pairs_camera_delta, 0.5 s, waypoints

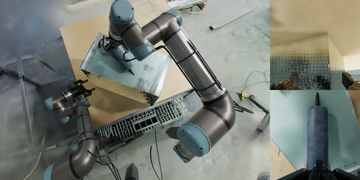R -106 -234 705, -22 3 98, -76 63 -19, 0. L -340 -44 1016, 68 -44 59, -67 -71 23, 88. Camera 1075, 0 -29 -96

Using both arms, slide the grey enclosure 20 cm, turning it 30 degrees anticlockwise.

R: position x=+0 y=+0 z=+0 | L: position x=+0 y=+0 z=+5 rotation rx=+1.0 ry=+0.0 rz=+0.6
